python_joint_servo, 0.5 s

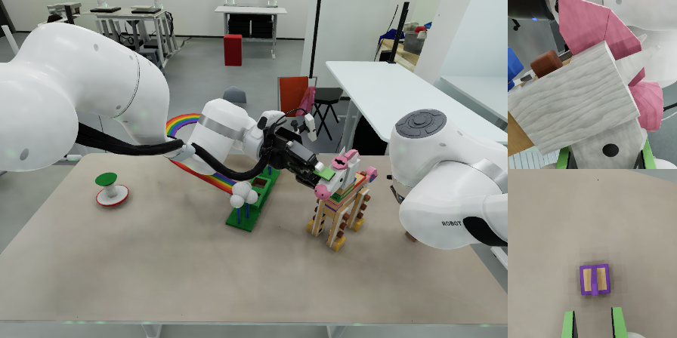R joints -6 -29 19 -163 -28 139 102, 377 -415 88, 19 -45 -87, -92 -38 -1, 29. L joints -25 35 -12 -92 -77 85 63, 352 -163 225, -72 -69 0, -28 30 91, 42. Camera -69 1 584, 79 -2 -61, -1 -100 2
right.servo_j([-0.099, -0.512, 0.336, -2.847, -0.486, 2.429, 1.786])
right.gripper.move(0.029)
left.servo_j([-0.438, 0.605, -0.214, -1.609, -1.345, 1.488, 1.103])
left.gripper.move(0.042)

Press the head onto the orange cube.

right.servo_j([-0.143, -0.465, 0.347, -2.844, -0.542, 2.467, 1.818])
right.gripper.move(0.030)
left.gripper.move(0.002)
